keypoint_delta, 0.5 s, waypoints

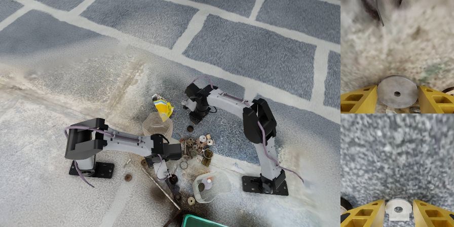R 161 876 435, -1 100 1, 67 0 74, 29. L -49 876 214, -3 100 8, -93 0 -37, 43. Camera 888, 1 88 47, 100 -2 0

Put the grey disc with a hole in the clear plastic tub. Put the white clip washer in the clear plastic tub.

R505504496508500499502500491 L498502502502499502491500501
